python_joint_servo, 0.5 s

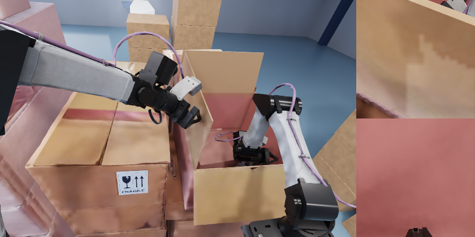R joints -10 163 70 28 80 4, 325 -539 -119, -11 -98 -16, -50 -8 86, 0. L joints -46 110 76 -3 14 10, 341 -106 162, 36 -72 -59, -90 -44 0, 90. Camera -117 33 520, 75 -18 -64, -16 -98 8
right.servo_j([-0.183, 2.847, 1.222, 0.486, 1.400, 0.071])
right.gripper.move(0.000)
left.servo_j([-0.811, 1.926, 1.331, -0.058, 0.243, 0.181])
left.gripper.move(0.090)

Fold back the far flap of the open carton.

right.servo_j([-0.210, 2.862, 1.204, 0.645, 1.429, -0.055])
left.servo_j([-0.784, 1.888, 1.292, -0.059, 0.268, 0.199])
